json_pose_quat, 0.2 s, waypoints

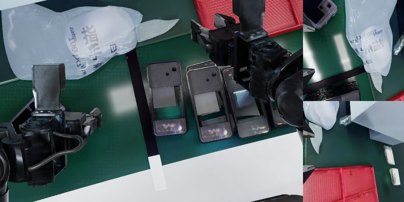R 463 -130 144, 69 25 -68, 12 -97 -23, 47. L 338 156 135, 37 -23 -90, -26 -95 14, 62. Camera 180 43 1039, 17 -4 -98, -21 -98 0
{"right": {"position": [0.463, -0.130, 0.144], "rotation": [0.130, -0.915, -0.013, -0.381], "gripper": 0.047}, "left": {"position": [0.338, 0.156, 0.135], "rotation": [0.095, 0.968, -0.117, 0.201], "gripper": 0.062}}

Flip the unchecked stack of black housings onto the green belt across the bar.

{"right": {"position": [0.465, -0.115, 0.141], "rotation": [0.143, -0.932, -0.001, -0.334], "gripper": 0.033}, "left": {"position": [0.309, 0.135, 0.130], "rotation": [0.105, 0.979, -0.124, 0.119], "gripper": 0.051}}
